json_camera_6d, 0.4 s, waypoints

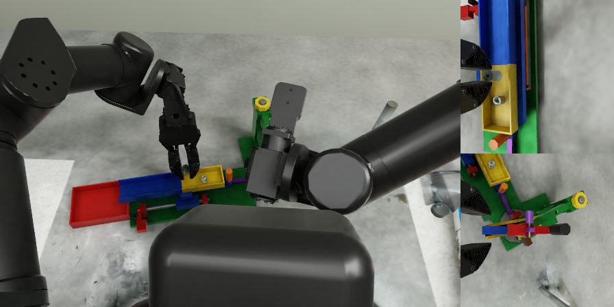R 86 35 726, 13 8 99, 96 23 -15, 36. L -105 45 875, 5 76 65, 98 -15 9, 14. Camera 833, 0 -59 -81
{"right": {"position": [0.086, 0.035, 0.726], "rotation": [0.243, -0.969, 0.047, 0.961, 0.234, -0.146], "gripper": 0.036}, "left": {"position": [-0.105, 0.045, 0.875], "rotation": [-0.166, -0.632, 0.757, 0.985, -0.145, 0.095], "gripper": 0.014}}

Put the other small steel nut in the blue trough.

{"right": {"position": [0.086, 0.035, 0.726], "rotation": [0.243, -0.969, 0.048, 0.961, 0.234, -0.146], "gripper": 0.037}, "left": {"position": [-0.106, 0.064, 0.899], "rotation": [-0.171, -0.627, 0.760, 0.984, -0.147, 0.100], "gripper": 0.027}}
